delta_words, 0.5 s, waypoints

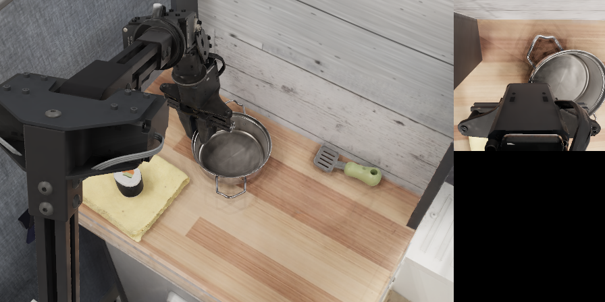R -32 589 441, 10 99 -6, 84 -12 -54, 7. Camera 615, 0 82 57, 100 0 0

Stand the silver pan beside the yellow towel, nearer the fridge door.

R left 1 up 25 tipnear 1 cw 1 close 7
